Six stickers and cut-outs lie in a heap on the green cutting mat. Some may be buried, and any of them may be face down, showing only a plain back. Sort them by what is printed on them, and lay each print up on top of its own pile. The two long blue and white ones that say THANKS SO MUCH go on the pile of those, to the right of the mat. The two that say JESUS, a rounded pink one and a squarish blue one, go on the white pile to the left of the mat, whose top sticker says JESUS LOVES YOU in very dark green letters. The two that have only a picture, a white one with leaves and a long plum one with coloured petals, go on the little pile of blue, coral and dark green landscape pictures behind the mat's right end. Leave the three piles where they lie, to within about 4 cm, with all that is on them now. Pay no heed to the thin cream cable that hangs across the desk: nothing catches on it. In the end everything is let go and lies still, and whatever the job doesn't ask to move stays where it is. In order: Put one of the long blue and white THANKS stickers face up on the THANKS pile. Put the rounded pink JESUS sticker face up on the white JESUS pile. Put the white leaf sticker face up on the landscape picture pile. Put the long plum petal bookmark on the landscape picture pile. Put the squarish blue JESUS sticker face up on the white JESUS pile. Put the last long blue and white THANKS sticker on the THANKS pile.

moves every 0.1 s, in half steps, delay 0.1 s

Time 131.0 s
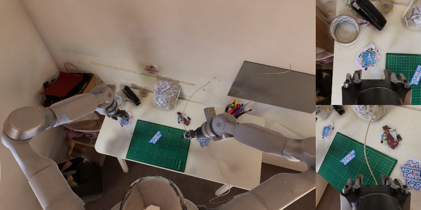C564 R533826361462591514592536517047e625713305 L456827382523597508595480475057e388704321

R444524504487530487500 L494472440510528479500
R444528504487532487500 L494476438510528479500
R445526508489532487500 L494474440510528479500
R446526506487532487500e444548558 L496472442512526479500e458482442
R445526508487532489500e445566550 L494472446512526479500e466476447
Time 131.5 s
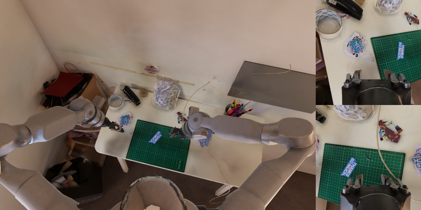C564 R519832363479597513595523481047e610719323 L454820366545589508578465448057e373701304

R443526508487534491500 L490474445512528481500
R443526508487534489500 L488476447512526481500
R445524510489532489500e440602526 L493476448512526481500
R458518502491520495500 L497484470507516487500e490488477
R464516502492518497500 L496486480505512489500e497484488
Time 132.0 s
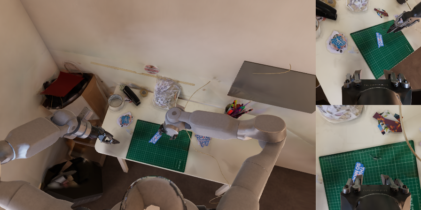C564 R509837365491599508589512455047e598735331 L452816353560580503559459431057e366700292

R468516505491522493500e457560510 L494484483507514491500
R462518502491520495500e452566507 L490490483507510493500
R470514499496514498500 L497492492506506495500
R480512502496510498500 L502494500
R482510502496510496500e474544497 L500496504
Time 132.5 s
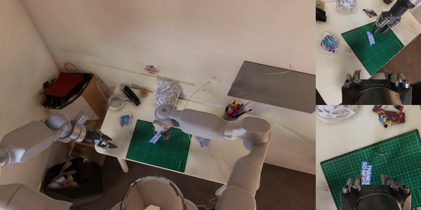C564 R503839366497600505582505443047e589745333 L451814349564577502553458426057e365698290

R482510502496510496500e475552493 L501496506
R479512494494510499500 L501498506e507486507
R484510500496510498500 L501498506e507486509
R484510502496510498500 L499498506
R484510498496508498500e477532494 L500498504
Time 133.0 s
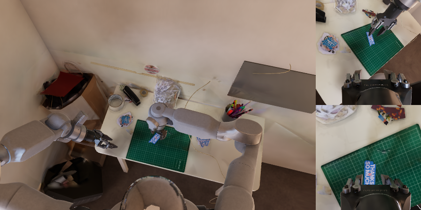C564 R500841367499600502578502437047e585750333 L451814350564577502553458426057e365697290

R490508497e485530493
R491506495
R498504498
R498504496
R498504496
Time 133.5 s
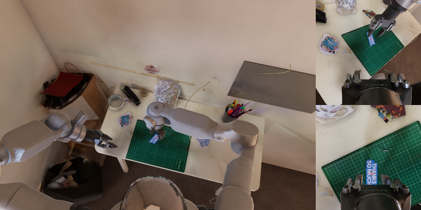C564 R499841367500600501577501436047e583753332 L451814350564577502553459426057e365697290

R498504496
hold
hold
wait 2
R500506500
R500510500
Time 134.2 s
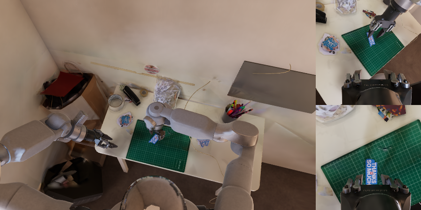C564 R499842366500600501576501436047e583754332 L451814350564577502553459426057e365697290

R500514500500498500500
R500514500
R502514500
R502510498e499518492
R502508498e499518492
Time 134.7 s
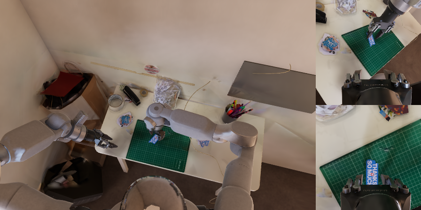C564 R500845367500600501577501436047e582755332 L451814350564577502553459426057e365697290

R498508496
R498506500
R500506500
R500508500
R500500500
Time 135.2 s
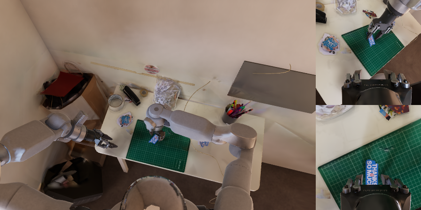C564 R499845367500600501577501436047e582757331 L451814350564577502553459426057e365697290

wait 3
R500502500500500500492
R500502500500500500492
R500502500500500500486
R500504500500500500490
R500504500500500500480
R502504498500500500485
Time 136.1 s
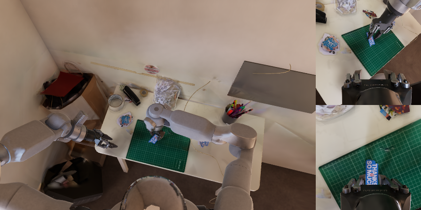C564 R499845367499600501577501436031e582757331 L451814350564577502553459426057e365697290

R502504498500500500488
R502504498500500500488
R502504498500500500488
R502504498
R502504498
R502504498
R502504498
R502504498
R506478497500498498490
R510452499500494498490
R531442505500490500490
R551446511502488502490
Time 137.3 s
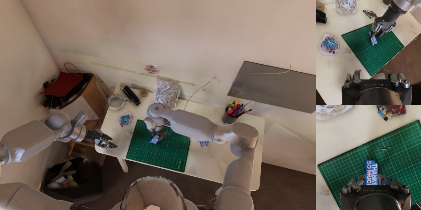C564 R503839366500600500580500440031e587754330 L451814350564577502553459426057e365697290

R561458508502492500490
R561470506502492500490
R567482507502490502490
R575488508502490500490
R551488507502494500490
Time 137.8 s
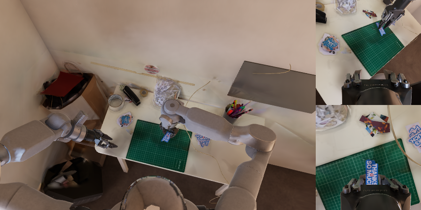C564 R519835366500600500585500447031e598749326 L451814350564577502553459426057e365697290

R547488505502494502490
R559490506500490502490
R577492508500492500490
R551490509
R551490507502494500490
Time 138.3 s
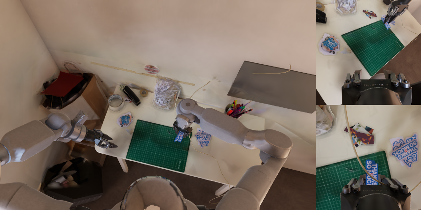C564 R534835366500600499588500453031e610745318 L451814350564577502553459426057e365697290

R559490506502490502490
R577490508502490500490
R553490507502494500490
R549494507502494500490
R559498506502490500490
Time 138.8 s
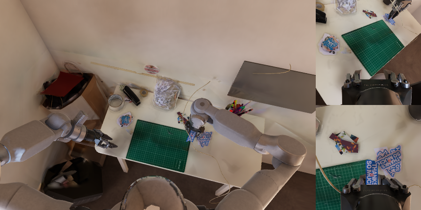C564 R546835366499600499591500459031e617742312 L451814350564577502553459426057e365697290

R573500509502492500490
R547500505
R535508504502496498490
R530516503502494500490
R534520500500494500490
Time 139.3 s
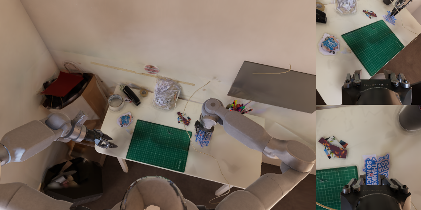C564 R559837367499600501594501466031e622740306 L451814350564577502553459426057e365697290

R532518499
R518512500
R510512499500498498490e500488504
R504514500e499488508
R505510506
